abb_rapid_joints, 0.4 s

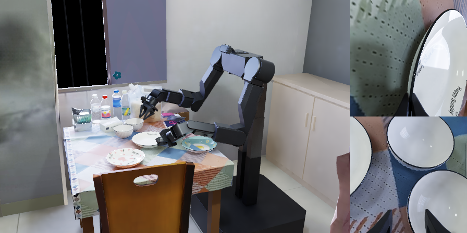R joints -23 21 9 -90 -21 23 64, 530 -221 100, 65 23 -73, 50 -85 17, 33. L joints 19 -1 -15 84 56 32 -55, 505 47 30, 50 -59 -64, 23 -62 75, 3. Camera 974 1634 796, -31 -89 -34, -94 33 0
T_ROB_R: MoveAbsJ [-22.5,21.1,8.9,-90.0,-21.4,23.0,64.2], vmax, fine, tool0;
T_ROB_R: g_MoveTo 32.8;
T_ROB_L: MoveAbsJ [19.3,-0.9,-15.2,84.1,56.3,32.5,-55.0], vmax, fine, tool0;
T_ROB_L: g_MoveTo 2.8;

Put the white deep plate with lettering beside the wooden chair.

T_ROB_R: g_MoveTo 33.0;
T_ROB_L: MoveAbsJ [22.9,-2.2,-14.5,85.8,56.3,36.1,-59.3], vmax, fine, tool0;
T_ROB_L: g_MoveTo 0.0;
